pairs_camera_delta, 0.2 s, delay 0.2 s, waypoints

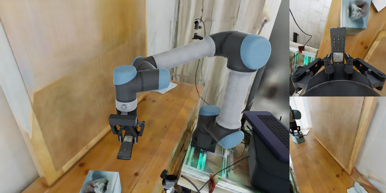R -66 173 734, 0 87 49, -99 -5 9, 49. Camera 704, 0 -87 -49

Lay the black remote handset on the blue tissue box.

position x=-79 y=+75 z=-125 rotation rx=-0.2 ry=+0.3 rz=+0.0 grip=-40
